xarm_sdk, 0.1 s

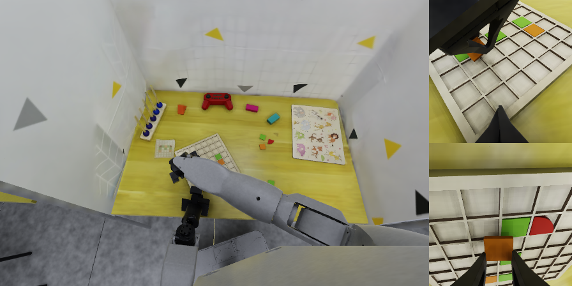R 482 11 35, 19 -26 -95, 97 17 15, 24. L 389 36 23, 74 -43 -51, -50 -86 -1, 0. Base. Head -17 64. Camera 178 37 886, 42 -13 -90, -31 -95 -1
right.set_servo_cartesian([481.7, 11.3, 34.6, 171.1, 16.6, 97.5])
right.set_gripper_position(227)
left.set_servo_cartesian([389.3, 36.2, 22.6, -179.4, -59.2, -30.7])
left.set_gripper_position(0)
base.move(0.0, 0.0, 0.0)
head.move(-17.5, 64.4)

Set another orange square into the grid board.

right.set_servo_cartesian([477.2, 13.6, 32.2, 171.3, 16.4, 97.5])
right.set_gripper_position(210)
left.set_servo_cartesian([386.6, 37.2, 20.9, -179.3, -57.6, -30.5])
